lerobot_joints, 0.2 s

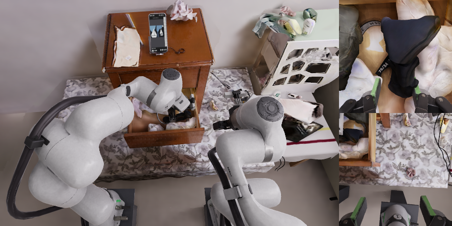R joints 4 -74 3 -158 4 102 0, 258 -271 414, 31 3 -95, 12 -99 0, 90. L joints -32 2 -8 -126 0 128 48, 411 -36 226, 0 0 -100, -100 -7 0, 56. Camera -104 -31 1187, 48 1 -87, -1 -100 -1
{"right_j1.pos": 3.7, "right_j2.pos": -73.7, "right_j3.pos": 3.2, "right_j4.pos": -157.7, "right_j5.pos": 3.7, "right_j6.pos": 102.2, "right_j7.pos": -0.4, "right_grip.pos": 100, "left_j1.pos": -32.2, "left_j2.pos": 2.3, "left_j3.pos": -7.6, "left_j4.pos": -125.5, "left_j5.pos": 0.3, "left_j6.pos": 128.0, "left_j7.pos": 48.0, "left_grip.pos": 62}

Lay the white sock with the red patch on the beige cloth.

{"right_j1.pos": 3.7, "right_j2.pos": -73.7, "right_j3.pos": 3.2, "right_j4.pos": -157.7, "right_j5.pos": 3.7, "right_j6.pos": 102.2, "right_j7.pos": -0.4, "right_grip.pos": 100, "left_j1.pos": -31.9, "left_j2.pos": -1.9, "left_j3.pos": -7.4, "left_j4.pos": -123.6, "left_j5.pos": -0.5, "left_j6.pos": 121.5, "left_j7.pos": 48.9, "left_grip.pos": 60}
